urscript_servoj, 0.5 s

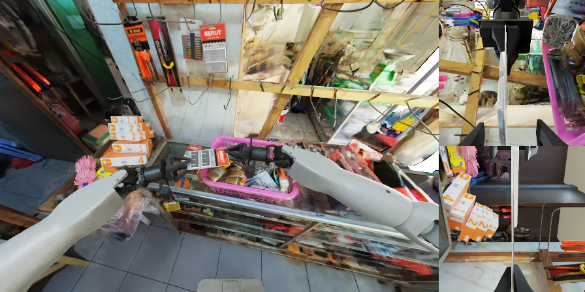R joints -43 -48 61 107 31 31 0, 532 35 270, 15 99 -1, 1 1 100, 2. L joints -3 66 -16 -117 -34 -39 -6, 472 180 266, 33 -94 -2, 0 1 -100, 39. Torso joints -41. Base. Head 0 46. Camera 158 61 679, 70 1 -71, 0 -100 -1
servoj([-0.7422, -0.8443, 1.0623, 1.8626, 0.5378, 0.5350, 0.0064]) # right
rq_move(249) # right
servoj([-0.0502, 1.1595, -0.2777, -2.0394, -0.5904, -0.6878, -0.1019]) # left
rq_move(143) # left
set_torso([-0.041])
set_base([0.000, 0.000, 0.0000])
set_head([0.0000, 0.7957])

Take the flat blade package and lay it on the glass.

servoj([-0.7423, -0.8446, 1.0626, 1.8639, 0.5416, 0.5317, 0.0052]) # right
rq_move(255) # right
servoj([0.0024, 1.1430, -0.3285, -2.0369, -0.5895, -0.6800, -0.1120]) # left
rq_move(255) # left
